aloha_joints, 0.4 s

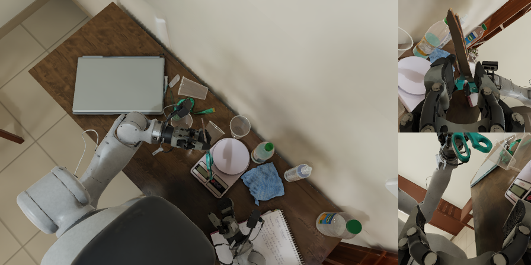R joints -96 -59 66 -92 1 -52 36, 266 -31 141, 25 95 18, 55 1 -83, 121. L joints 96 -87 -102 -111 12 -32 -64, 379 124 238, 55 -84 -5, -55 -40 73, 25. Camera 212 -5 1251, 17 17 -97, 70 -71 0
[1.677, -1.517, -1.786, -1.945, 0.217, -0.554, -1.113, 0.21, -1.674, -1.031, 1.148, -1.607, 0.009, -0.915, 0.623, 1.00]

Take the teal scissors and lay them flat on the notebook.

[1.699, -1.534, -1.725, -1.799, 0.085, -0.731, -1.122, 0.12, -1.674, -1.031, 1.148, -1.607, 0.009, -0.915, 0.623, 1.00]
